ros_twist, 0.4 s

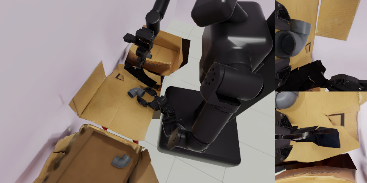R 354 -134 229, 9 -1 -100, -32 -95 -2, 9. L 319 14 121, 86 -49 -11, -47 -87 15, 57. Camera 231 543 1031, 11 -51 -86, -98 -21 0

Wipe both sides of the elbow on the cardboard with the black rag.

right_twist: {linear: {x: 0.002, y: 0.001, z: 0.001}, angular: {x: 0.01, y: -0.01, z: 0.00}}
right_gripper: {position: 0.000}
left_twist: {linear: {x: -0.001, y: 0.000, z: -0.001}, angular: {x: 0.00, y: 0.00, z: 0.00}}
left_gripper: {position: 0.016}
